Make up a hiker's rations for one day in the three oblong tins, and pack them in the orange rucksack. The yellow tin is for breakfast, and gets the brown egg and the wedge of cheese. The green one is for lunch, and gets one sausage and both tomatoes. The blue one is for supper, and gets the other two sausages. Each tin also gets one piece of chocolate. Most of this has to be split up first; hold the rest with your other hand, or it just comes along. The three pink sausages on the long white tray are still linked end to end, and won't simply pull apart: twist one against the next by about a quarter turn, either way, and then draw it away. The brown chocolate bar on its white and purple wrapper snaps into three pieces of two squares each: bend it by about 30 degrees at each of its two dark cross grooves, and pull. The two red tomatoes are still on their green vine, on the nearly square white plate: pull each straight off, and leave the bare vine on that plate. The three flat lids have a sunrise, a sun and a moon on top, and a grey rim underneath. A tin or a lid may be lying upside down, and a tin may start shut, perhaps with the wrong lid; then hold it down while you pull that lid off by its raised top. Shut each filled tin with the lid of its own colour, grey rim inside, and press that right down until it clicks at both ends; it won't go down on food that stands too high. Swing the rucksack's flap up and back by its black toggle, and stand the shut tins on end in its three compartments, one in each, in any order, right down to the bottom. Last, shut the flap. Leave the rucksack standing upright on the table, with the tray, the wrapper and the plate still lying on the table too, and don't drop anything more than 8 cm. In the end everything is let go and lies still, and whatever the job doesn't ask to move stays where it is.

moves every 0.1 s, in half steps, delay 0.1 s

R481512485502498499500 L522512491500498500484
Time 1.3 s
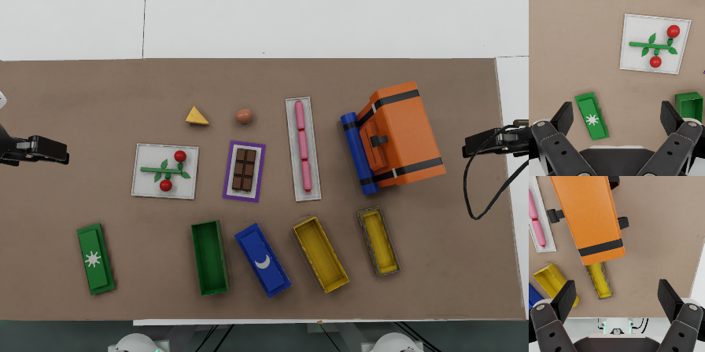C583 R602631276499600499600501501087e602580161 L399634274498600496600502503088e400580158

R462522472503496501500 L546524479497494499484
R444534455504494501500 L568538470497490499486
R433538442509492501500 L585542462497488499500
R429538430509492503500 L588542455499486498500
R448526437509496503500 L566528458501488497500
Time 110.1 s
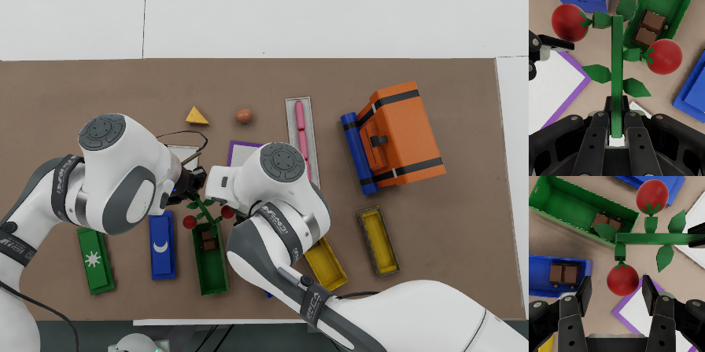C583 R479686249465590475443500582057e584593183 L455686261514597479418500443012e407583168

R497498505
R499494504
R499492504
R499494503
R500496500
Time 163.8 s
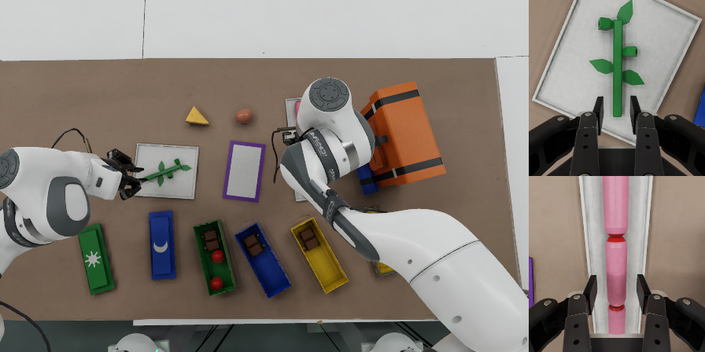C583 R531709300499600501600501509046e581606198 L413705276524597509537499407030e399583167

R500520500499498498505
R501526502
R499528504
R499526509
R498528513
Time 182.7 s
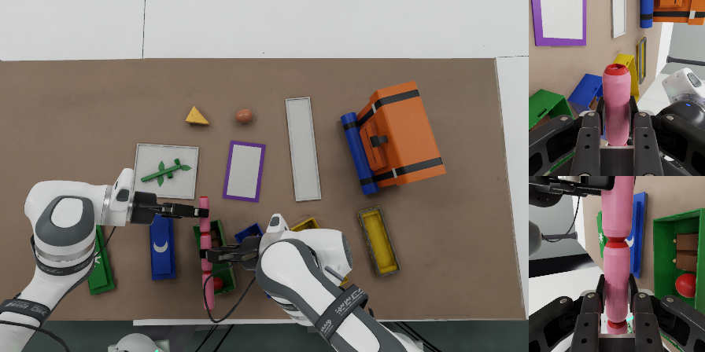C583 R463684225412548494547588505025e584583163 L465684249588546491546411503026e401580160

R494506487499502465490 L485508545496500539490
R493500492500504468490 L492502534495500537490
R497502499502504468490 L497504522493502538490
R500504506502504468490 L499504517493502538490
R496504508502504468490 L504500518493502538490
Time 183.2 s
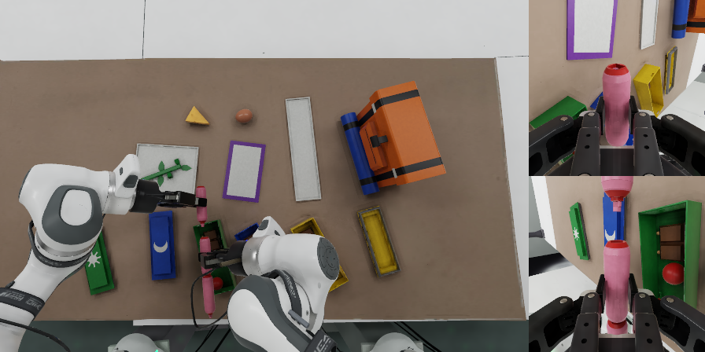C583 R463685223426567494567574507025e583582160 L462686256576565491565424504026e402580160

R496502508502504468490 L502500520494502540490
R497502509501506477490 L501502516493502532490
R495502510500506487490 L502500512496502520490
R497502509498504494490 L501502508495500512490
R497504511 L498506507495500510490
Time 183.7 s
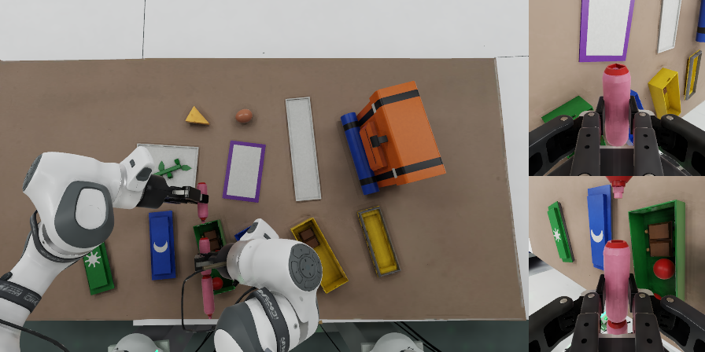C583 R463685222437578495577563507025e582582159 L463685258565575490576435504026e403580159

R497504509 L497506505495500510490
R496504508 L497506505497502509490
R493504504 L500504506498502507490
R493504504 L502504508
R494504502 L502506506
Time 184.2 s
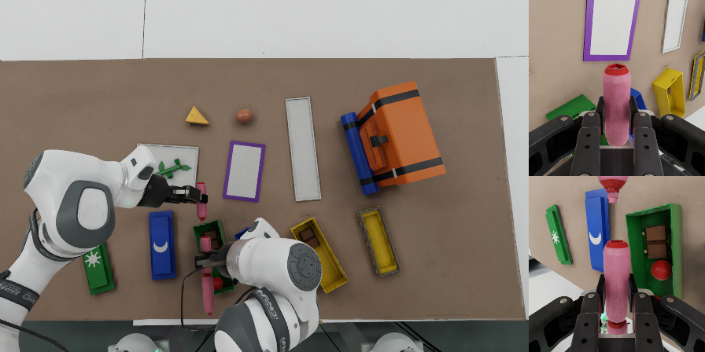C583 R464685223438578496578562506025e582582159 L462685258562578489578438505026e404580159

R494506502 L502506506
R494506502 L501508504
R494506502 L499506504
R496504501 L499504503
hold
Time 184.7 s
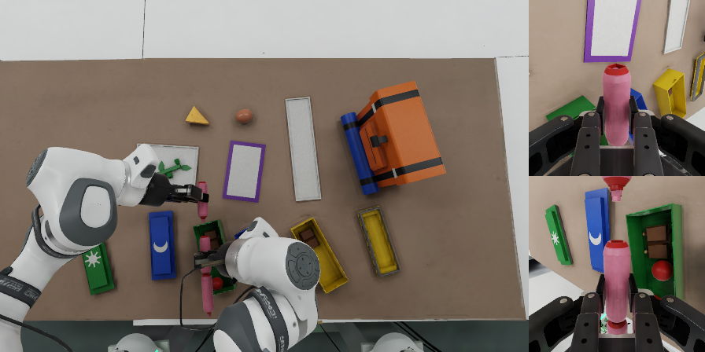C583 R463685223438578495578562506025e582582160 L462686258561578488579439505026e404580160

hold
hold
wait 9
R523500514501504497490 L501500479498498507490
R544500526500510494490 L502502460497496516490
R569500539499516492490 L504506436493492525490
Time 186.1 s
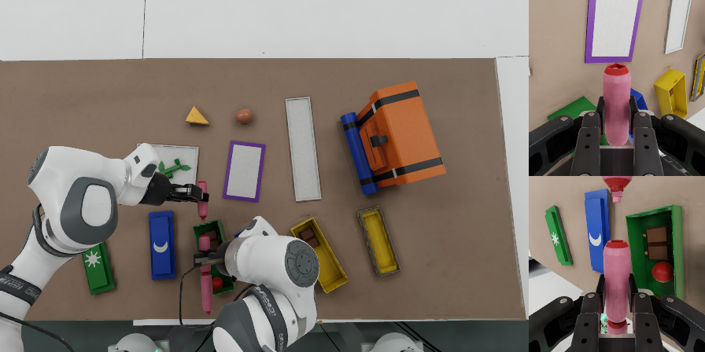C583 R463686225438579496578562505025e582582161 L462686258560579487580440505026e404580160

R587498543498522488490 L505506417491490532490
R594498539498522486490 L504504408493488532490
R601496535498524486490 L505504404494488533490
R603496534498524486490 L502508403494486533490
R605496533499524484490 L500510403494486533490
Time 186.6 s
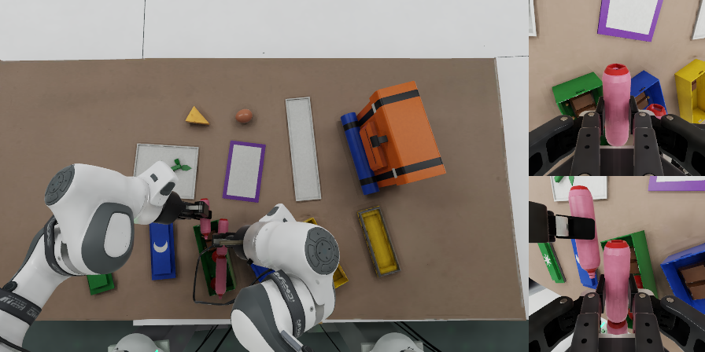C583 R475686235443582502582557495025e584581159 L464688246545588484589456510026e405579152

R608498535499526484490 L501516405494486533490
R606498535497526484490 L502520407495488535490
R605498533498526486490 L502522409496488535490
R603498534498526486490 L502528415496488533490
R603498534498526486490 L501534420495488531490
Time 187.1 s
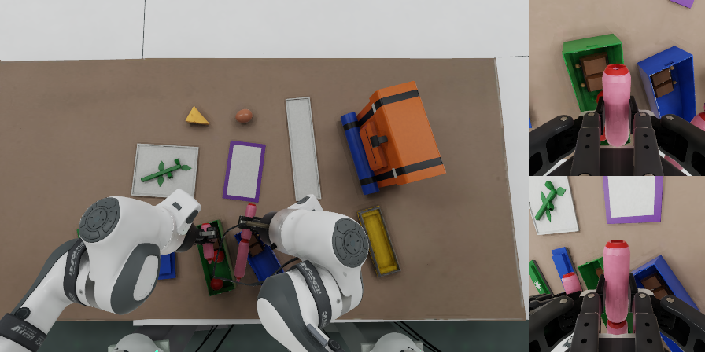C583 R492686245451587509585550482025e588580156 L465692230525595482596478516026e407577142

R601498535498526486490 L498538423495488531490
R599498533498524486490 L499540437496488527490
R591498527498522488490 L499536450499490521490
R578496521498518488490 L499530465499492515490
R568496514499516490490 L498526473499494511490
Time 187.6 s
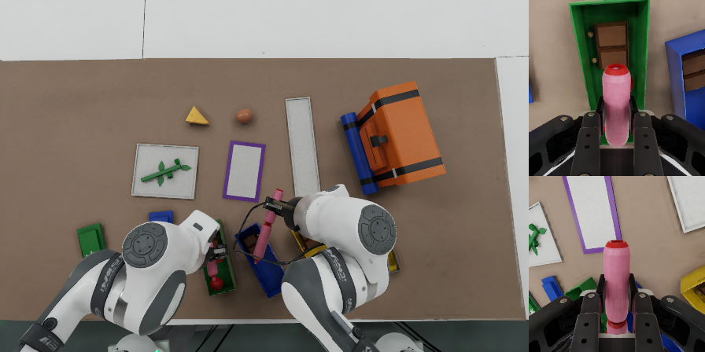C583 R508686254459590514585543469025e591579155 L465699219509597479598495521026e409578140

R552496506499512492490 L500520481501494508490
R543496503500510494490 L502516487500496506490
R538496500499508496490 L503512491
R535496499499508496490 L506508492
R535496499499506496490 L506508492
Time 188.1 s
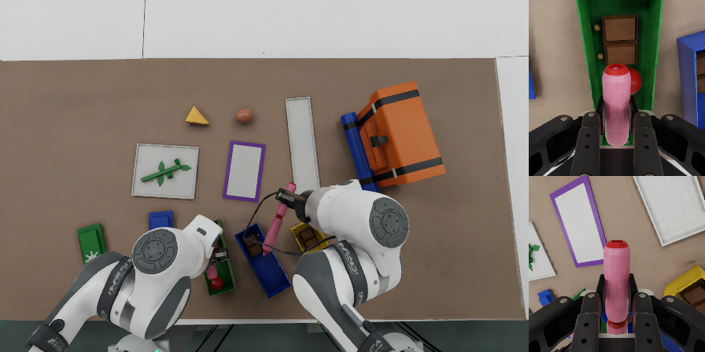C583 R515686258463592516584540464025e592579155 L464701217505598479598499522026e409578139

R534496500501506496490 L506508492
R531494498501506496490 L504508494
R531494498501506496490 L503506497
R526494496501506497490
R523494493
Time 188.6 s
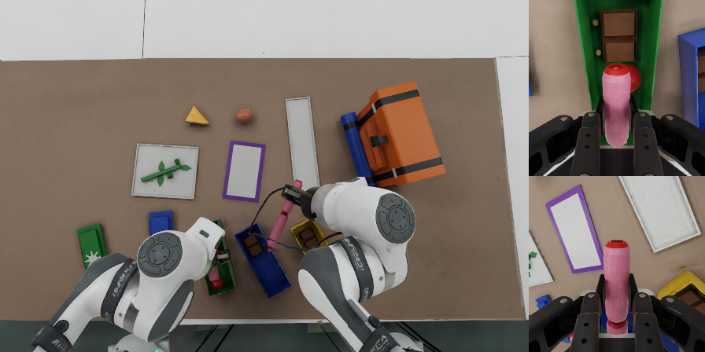C583 R518687260465592516584539462025e592579155 L465702216505598479597500523026e409578139

R518494490
R515494489
R515494489
R515494489
R513496489
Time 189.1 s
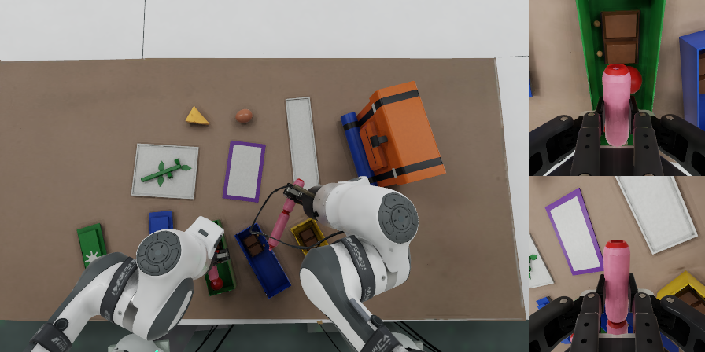C583 R519686260465592517584539461025e592579155 L465702216505598479597500524026e409578140

R509498489
R506500492
R501500496
hold
R497502503
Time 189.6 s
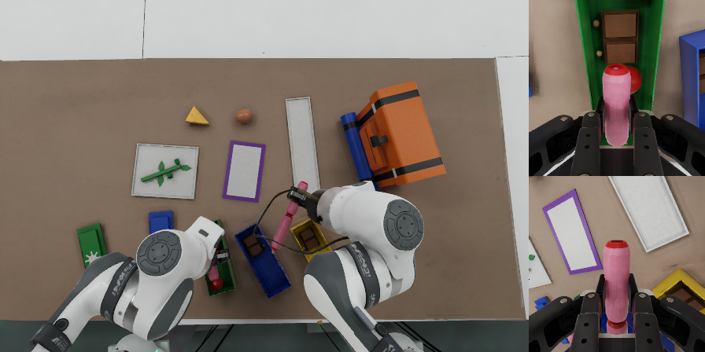C583 R521686258466592518583538460025e593578152 L465702216505598479597500524026e409578140

R497502503
R497502503
R497502503
R497502503
R497502503
R497502503
R497502503
R497502503
R497502503
R497502503
R497502503
R497502503
R497502503
R497502503
R497502503 L497508499
R497500503 L497516499
R497500505 L497524497
R497498505 L497530497
R497498505 L495532497
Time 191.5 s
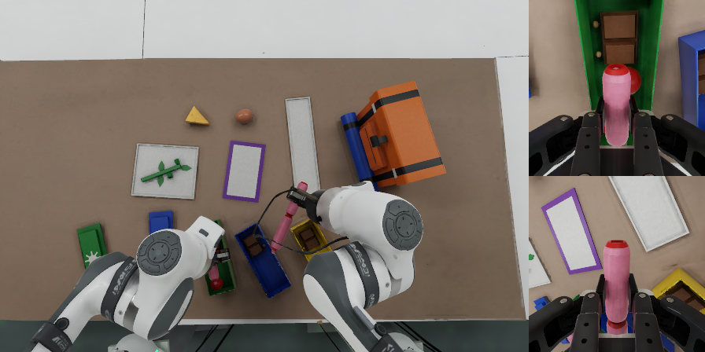C583 R521686258466593517584538460025e593578153 L465703216505598479597500524026e409578141

R499498503 L497532497
L492528494
L487526494
L487520494
L490516495
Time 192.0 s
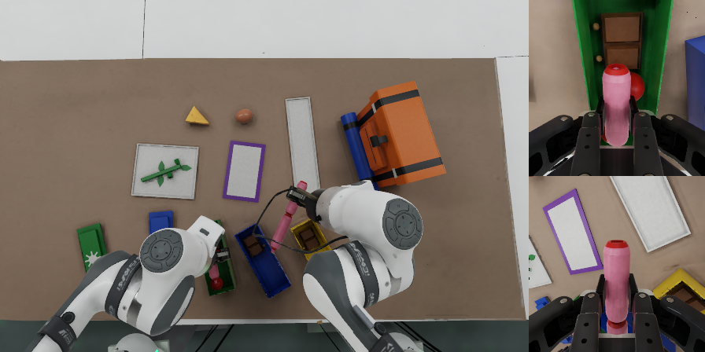C583 R521686259466592517583538460025e593578153 L464707216505598479597500524026e409578143

L492512496
L493510498
L493510498
L493510498
L495508497
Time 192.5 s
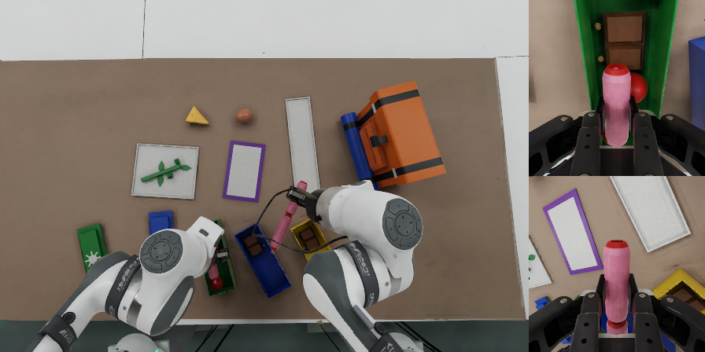C583 R521686259466592517583538460025e593578153 L464707216505598479597500524026e409578143

L495506497
L495506497
L495506497
L495506497502498499514
L495506497500498500507
L495504497500498500507
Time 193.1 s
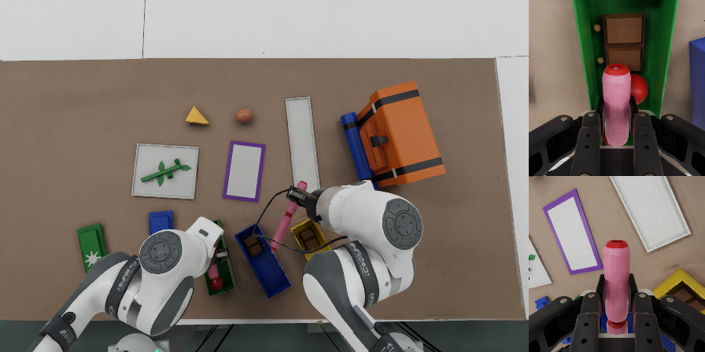C583 R521686259466592517583538460025e593578153 L464708216505598479597500523030e409578143

L496504495
L496504495
L496504495
L496504495
L496504495
L496504495
L496504495
L496500495
L497496497
L498476501501500497500
L497458505501502497500
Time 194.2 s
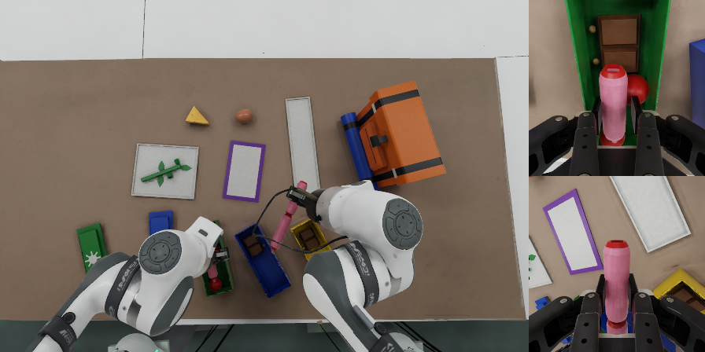C583 R521686259466592517583538460025e593578153 L463708216505598480597500523033e409578142

L509426516506510492500
L519394525510516486500
L542372533517524480500
L559364533519528475500
L581372531520532470500
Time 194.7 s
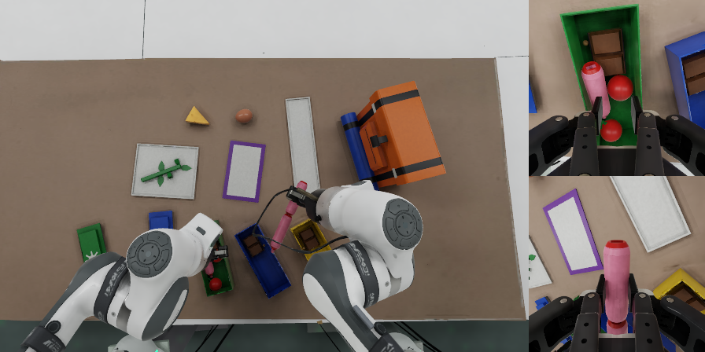C583 R521686259466592517583538460025e593578153 L465698222508599486599494513033e408577138

L595384528520534470500
L599402527518532471500
L601416526516530472500
L590432524513524475500
L593444527511524475500
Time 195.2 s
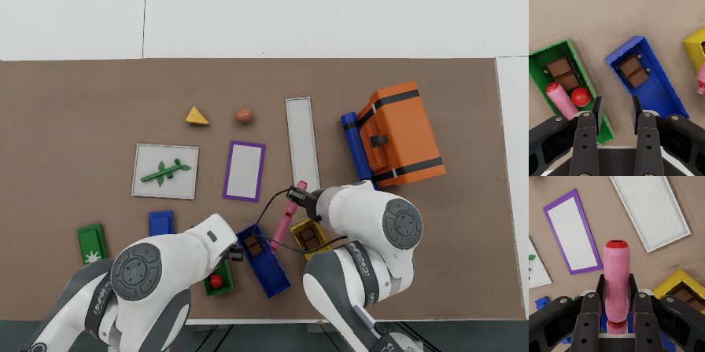C583 R521686259466592517583538460025e593578153 L479681228520598497597479490033e407577134

L600452529512524473500
L598462529508522474500
L597476528507522477500
L592486525506520479500
L587492522506518479500
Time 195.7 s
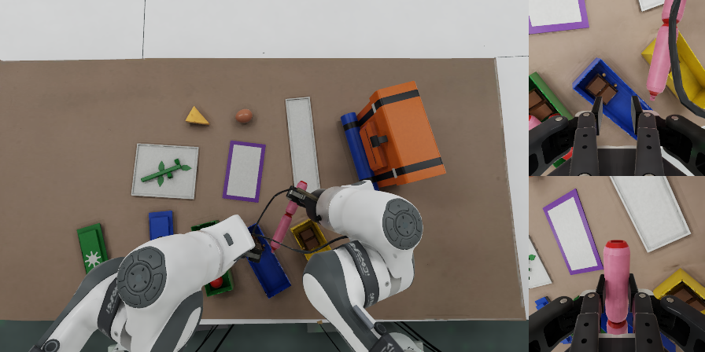C583 R521686259466592517583538460025e593578153 L492676233531595503592471473033e408577137

L579494517505514482500
L562490511501510485500
L555490508500508487500
L550490505498506488500
L549492503498506488500
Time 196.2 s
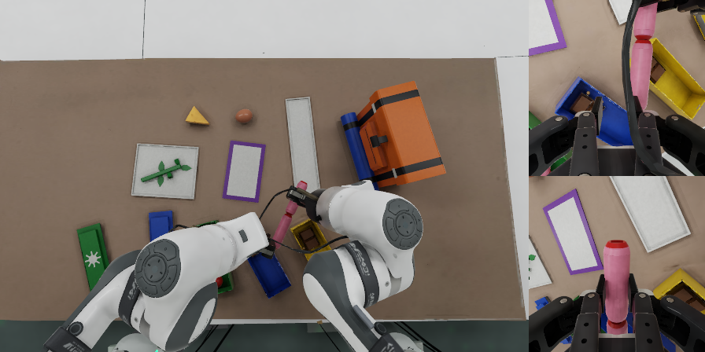C583 R521686259466592517583538460025e593578153 L500677236536593504588468465033e410578143

L549494503498506488500
L549494503498506488500
L549494503498504488500
L547492502498504488500
L540490502498502488500
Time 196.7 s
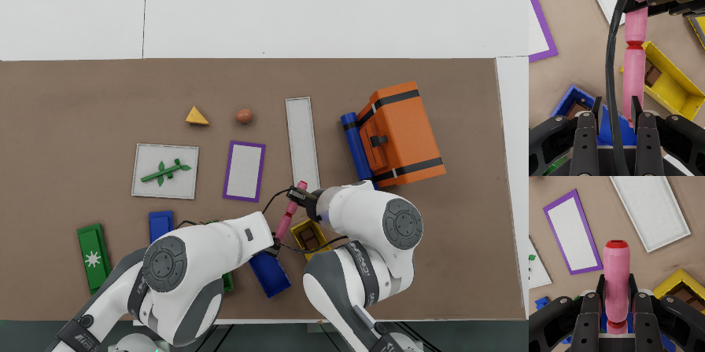C583 R521686259466592517583538460025e593578153 L503679237538592504586466461033e410578146

L535486499497502490500
L531484498497500490500
L531482498497500490500
L531482498498500492500
L525486498498500494500
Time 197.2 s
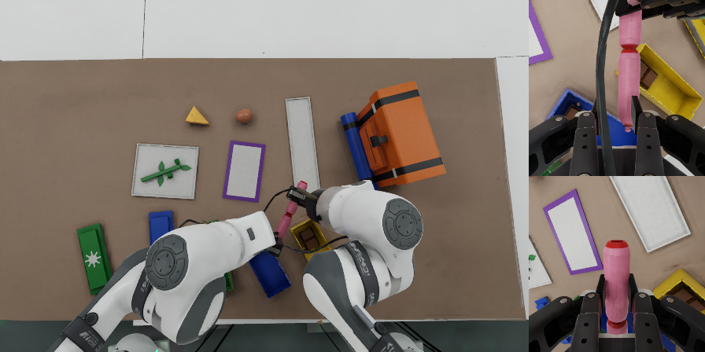C583 R521686259466592517583538460025e593578153 L505679237540591504585464460033e411578147

L518492498
L508496499
hold
hold
hold
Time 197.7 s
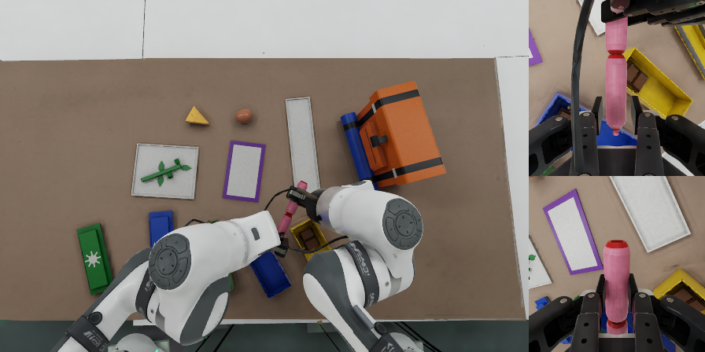C583 R521686259466592517583538460025e593578153 L508678237542590503584462461033e411579147

hold
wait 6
L497500499498500501524
L498500501500500500524
L498498501500500500521
L499498503500500500507
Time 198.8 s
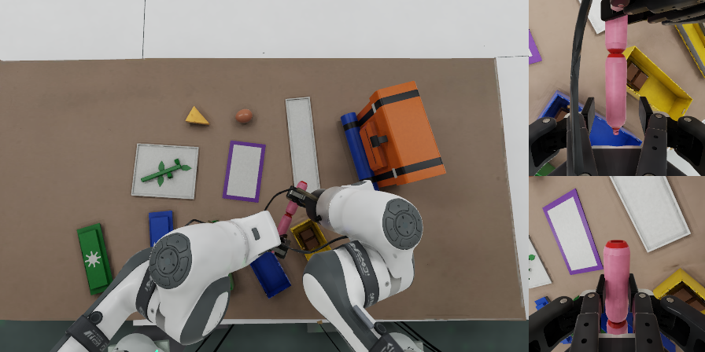C583 R521686259466592517583538460025e593578153 L508678237542591503584462461053e411579148

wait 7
L498502501
hold
L502512499
L506522498
L510532499
L515538500
L517538501
L519536500
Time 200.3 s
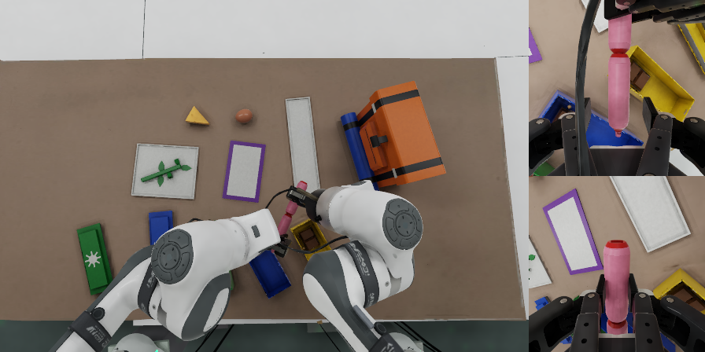C583 R521686259466592517583538460025e593578153 L508680237542591502584462461056e412579149

L519532500
L518528498
L518528498
L518526498
L516522499
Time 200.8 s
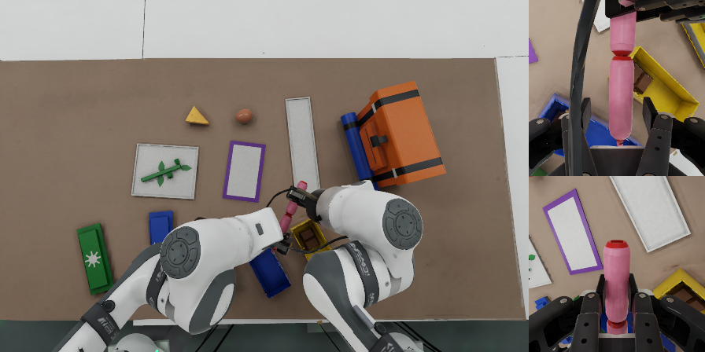C583 R521686259466592517583538460025e593578153 L510684238542591501584461462056e413580152

L514516498
L512512498
L512510498
L512508498
L512508498
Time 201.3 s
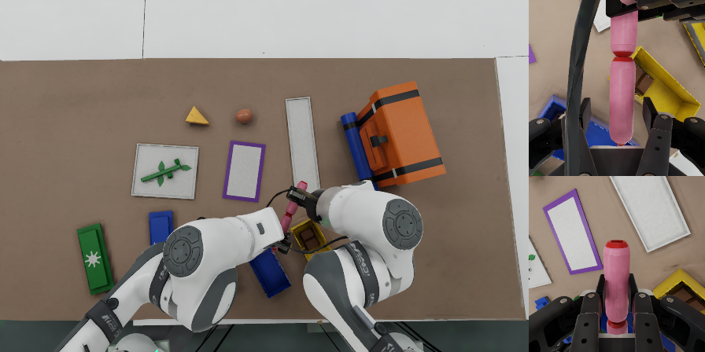C583 R521686259466592517583538460025e593578153 L510685238542591501584461462056e413580153

L510510497
L503508497
L499506498
L496504499
L496500501
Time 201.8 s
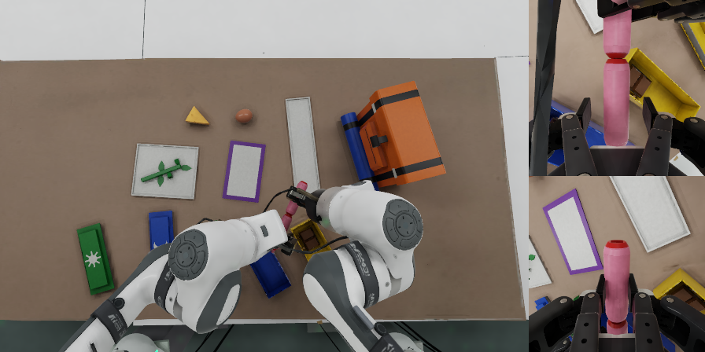C583 R521686259466592517583538460025e593578153 L512686237543590502584461461056e414580154

L496500501
L496500501
L496500501
L496500501
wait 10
L498498501500500500460
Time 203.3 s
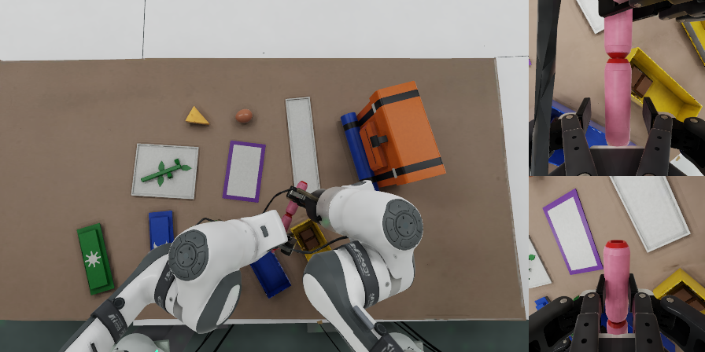C583 R521686259466592517583538460025e593578153 L512687237542591503584462460056e414580154

L498498501500500500460
L498498501500500500460
L498498501500500500464
L497498499500500500474
L497498499500500500474
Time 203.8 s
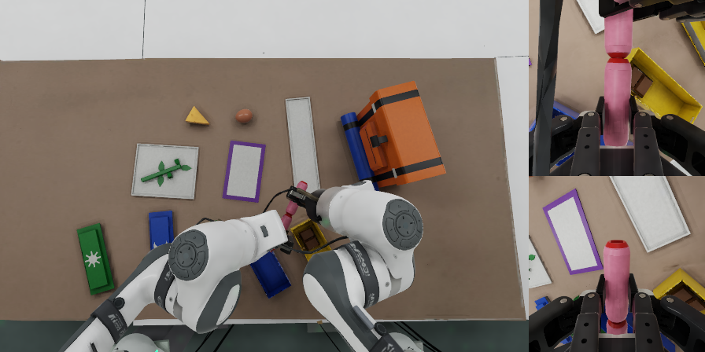C583 R521686259466592518583538460025e593578153 L512687237542591503584462460026e414580154

L497498499500500500474
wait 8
R498500501502500506490 L500498500496500495490
R499500503504500511490 L500498500493502490490
R500500500509500522490 L501496497484502478490
R502500499516500531490 L505496496477502468490
R506500498520500536490 L508496493473502461490
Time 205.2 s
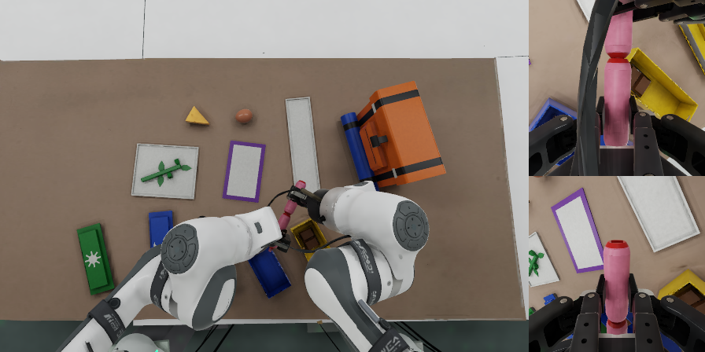C583 R519686259458589520580546461025e593578152 L511686238547588500581456462026e413580154

R510500497522500537490 L512496492472504459490
R512500498523500539490 L514498491471504455490
R515502501523500539490 L515500493472502452490
R516502505523500539490 L515502495473502450490
R515504508523500539490 L515504493473502450490
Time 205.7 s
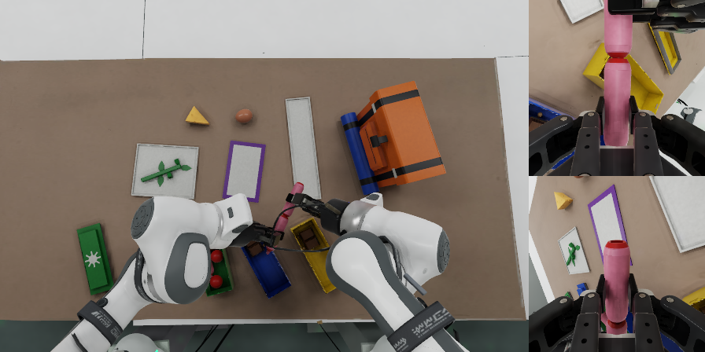C583 R518685258435569531562572470025e594578150 L510685236568572486566431470026e412580157

R516504510521500539490 L511502490476502451490
R514502512521500539490 L508500487476500451490
R515502514517500532490 L506500486481500460490
R516504518514502523490 L503502484483500468490
R517506522503502501490 L501504483495500491490
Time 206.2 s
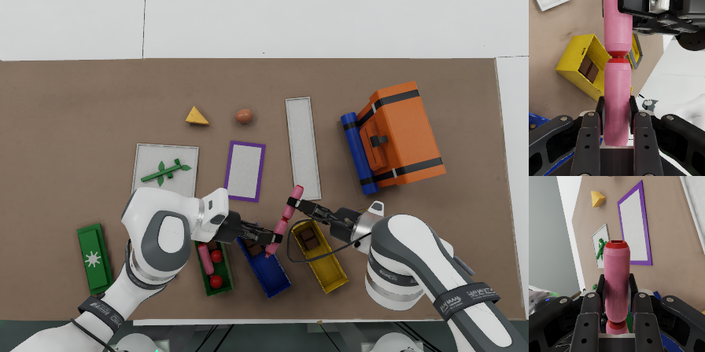C583 R517684256420546538542589481025e595578150 L510684234584549477545413480026e411582162

R519508525493502483490 L498506482504498511490
R519508527485504467490 L496506480510498526490
R509502522481502460490 L495504477517498539490
R495494516486500471490 L497496478512498532490
R484488509487500473490 L501494477514498529490
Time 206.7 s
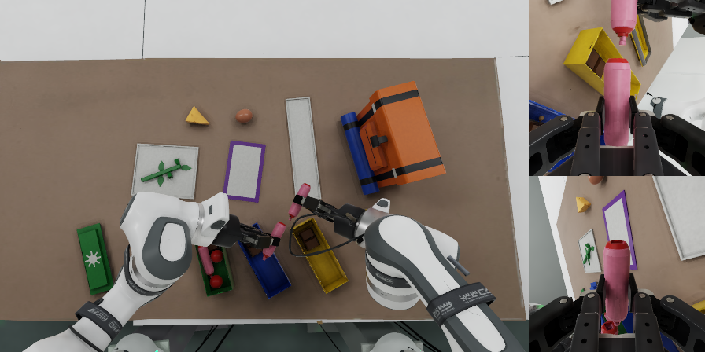C583 R522687258427558536553581475025e595578150 L508686232580557479552418476026e411581159

R485492505484500471490 L501498477514498531490
R489494506484500471490 L500504479512498530490
R485492507485500473490 L501502479512496530490
R487492506485500473490 L501502479512496532490
R488494508489502480490 L505502482509498522490
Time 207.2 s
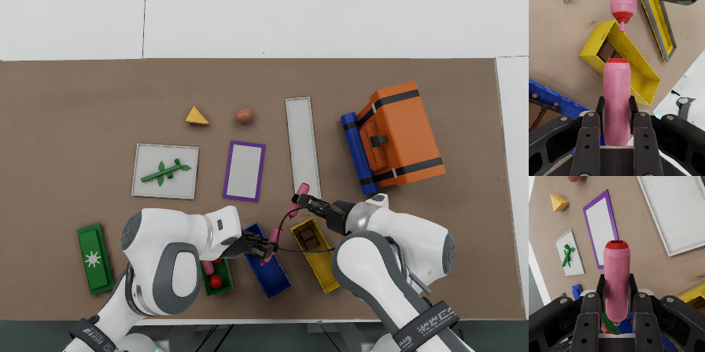C583 R522686258439573530567568469025e595578149 L506685229567572485566432469026e411579150

R489494510494502487490 L508500487504498513490
R490496509498500494490 L510500491502498506490
R492496509 L509502495
R495496510 L511502496
R495496510 L511502496
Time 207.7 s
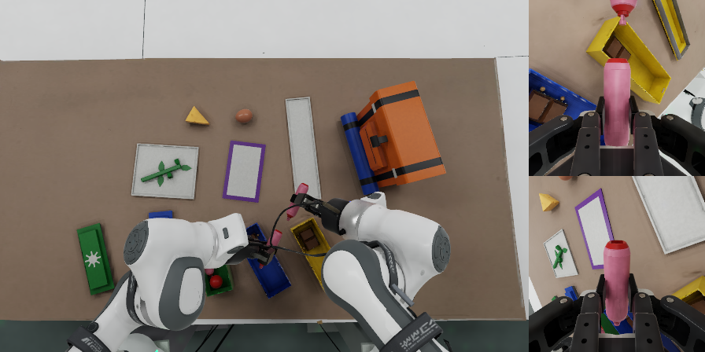C583 R521686258444578528570563467025e594578149 L506685227562577488571438467026e410578147

R494498508 L511502496
R494500506 L510500497
R495502504 L506500498
R497504503
R497506503
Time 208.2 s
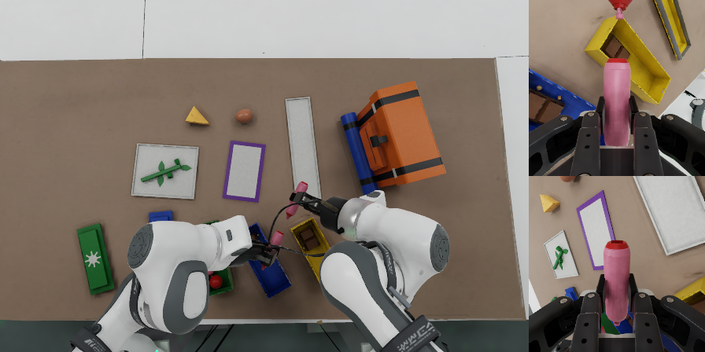C583 R521685259445578528571562467025e594578149 L507685227562578488572438468026e411578147

R499506503
R496506501
R496506501
R498504501
hold
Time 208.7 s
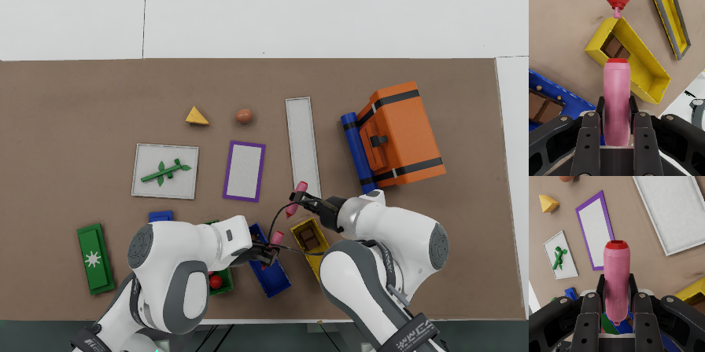C583 R520686259445578528571562467025e594578149 L507685227562578488572438468026e411578147

hold
hold
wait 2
R513482513 L499502496500494506490
R523464526 L497504490500488513490
R534444541 L496506482500480519490
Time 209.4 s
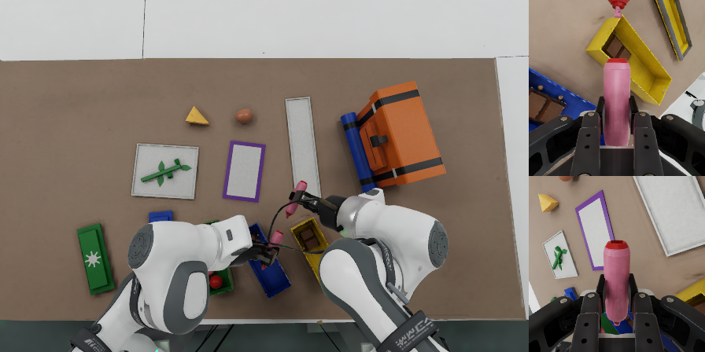C583 R521685260445579527571562467025e594578150 L507686227560579489573440469026e411578146

R541430550 L495506472501476523490
R543428547 L491506467501476523490
R542424545 L486506464504476524490
R543422541 L483506466504476524490
R541422542 L481506466504476524490
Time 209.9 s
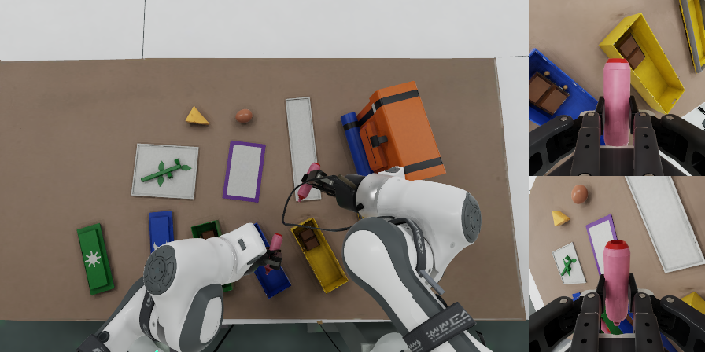C583 R528675270445579527572562467025e596578151 L507688224550587496585451481026e411578143

R543420541 L481508468502474527490
R541420542 L482510470502474527490
R538424540 L481510475502474525490
R534428540 L479514475503470528490
R531434538 L475518474504466532490
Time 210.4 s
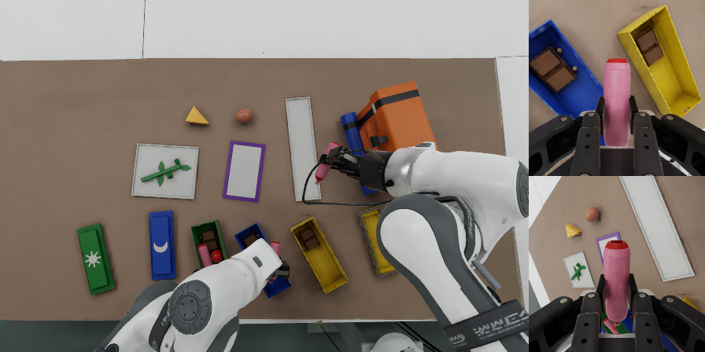C583 R537662280445579527572562467025e597578152 L507689219534594503594466495026e412578139

R519454527 L476520472503464537490
R506476517 L478520469502464537490
R496492508 L479516473500462538490
R490500503 L484516478500462538490
R492502502 L489520480498462539490
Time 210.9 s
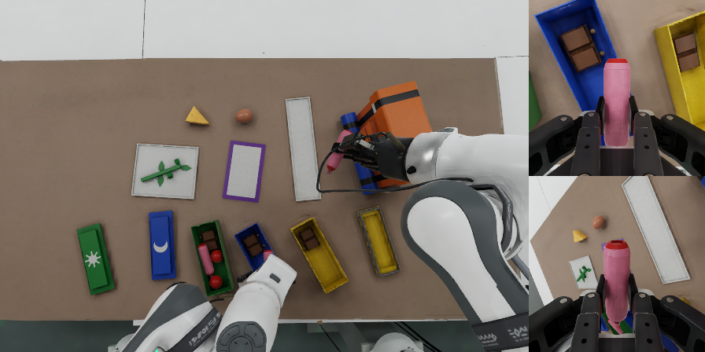C583 R541655283445578528571562467025e598578152 L504694213509599512598489517026e415578138

R490500503 L498526482495464535490
R492498501 L506522487492474521490
R492498501 L512526492489478518490
R494498500 L509526495490480516490
L508526491491480518490
